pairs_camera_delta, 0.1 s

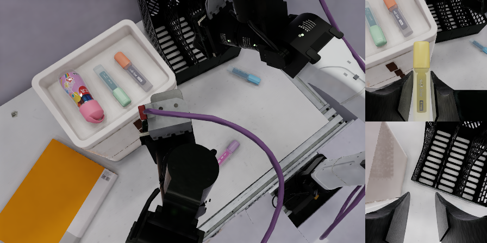R 42 -199 554, -62 -38 68, 67 -71 22, 36. L -26 -2 459, -18 -78 60, 98 -22 0, 24. Camera 753, -1 -27 -96

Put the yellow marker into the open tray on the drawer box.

R: position x=+19 y=-1 z=+10 rotation rx=+1.9 ry=-2.4 rz=-4.8 grip=-1 | L: position x=-25 y=-26 z=+4 rotation rx=-0.2 ry=-1.6 rz=-5.7 grip=-24
